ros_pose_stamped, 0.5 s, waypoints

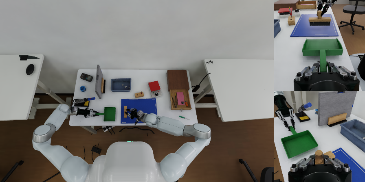R 450 24 96, 42 70 -58, 86 -51 1, 21. L 443 276 41, 0 -83 -55, -100 0 0, 18. Camera 77 -47 1375, 40 -2 -91, -3 -100 2
right_pose: {position: {x: 0.4502, y: 0.0242, z: 0.0957}, orientation: {x: -0.772, y: -0.441, z: -0.400, w: 0.224}}
right_gripper: {position: 0.0213}
left_pose: {position: {x: 0.4431, y: 0.2755, z: 0.0406}, orientation: {x: 0.624, y: -0.621, z: 0.335, w: 0.335}}
left_gripper: {position: 0.0179}

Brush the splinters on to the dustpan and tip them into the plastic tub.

right_pose: {position: {x: 0.4451, y: 0.1560, z: 0.0928}, orientation: {x: -0.770, y: -0.442, z: -0.399, w: 0.232}}
right_gripper: {position: 0.0000}
left_pose: {position: {x: 0.4480, y: 0.2790, z: 0.0208}, orientation: {x: 0.620, y: -0.628, z: 0.330, w: 0.336}}
left_gripper: {position: 0.0000}
